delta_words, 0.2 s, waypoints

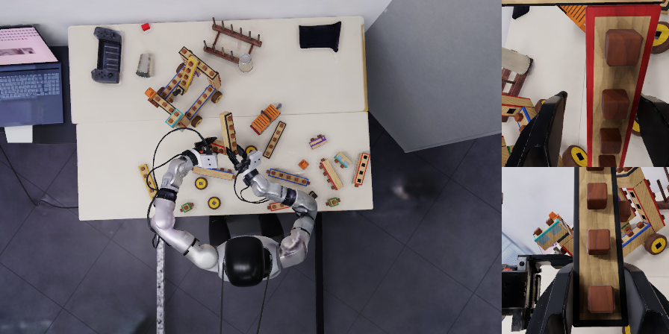R -66 1290 127, -59 8 80, 69 56 46, 31. L -127 1339 141, 66 58 48, 12 54 -83, 48. Camera 1505, 0 100 5, 100 0 0

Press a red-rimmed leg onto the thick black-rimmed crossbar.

R right 1 up 4 away 1 tipleft 1 close 31 L right 7 up 1 near 4 cw 1 tipright 1 open 3
